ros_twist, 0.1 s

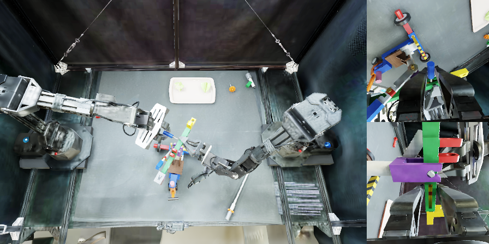R -30 -18 186, 51 86 1, -5 2 100, 18. L -10 37 196, 15 -38 -91, 82 -47 33, 12. Camera -319 -5 974, 41 -2 -91, -2 -100 2

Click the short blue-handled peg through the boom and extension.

right_twist: {linear: {x: 0.000, y: 0.000, z: 0.000}, angular: {x: 0.00, y: 0.00, z: 0.00}}
right_gripper: {position: 0.000}
left_twist: {linear: {x: -0.002, y: -0.005, z: 0.002}, angular: {x: 0.00, y: 0.00, z: 0.00}}
left_gripper: {position: 0.000}
